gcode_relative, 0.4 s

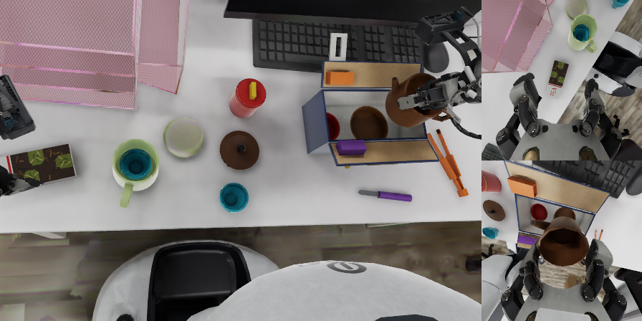R 406 -314 216, 19 6 -98, 29 -96 0, 91. L 299 351 193, 29 -50 -82, -87 -50 0, 88. Camera 151 189 851, 20 -24 -95, -4 -97 24

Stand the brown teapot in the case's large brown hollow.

T1 G91 G1 X1.7 Y-2.2 Z-15.8 A0.0 B-0.1 C0.0 S49.9
T2 G91 G1 X0.0 Y0.0 Z0.0 A0.0 B0.0 C0.0 S88.1
